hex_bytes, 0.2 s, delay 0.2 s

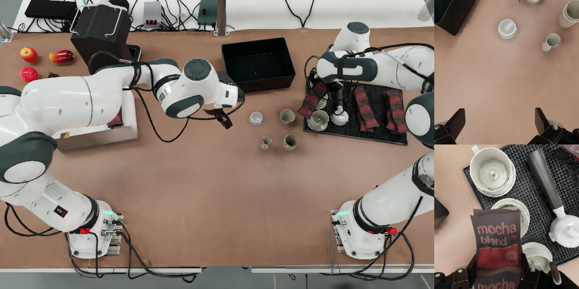R 431 1041 707, -3 100 0, 83 3 -56, 57. L -3 939 521, 16 98 14, 60 2 -80, 89. Camera 1187, -1 92 40, 100 1 0

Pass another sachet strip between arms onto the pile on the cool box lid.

6E671B7C68047FA876CED8298128307EB7F0810014
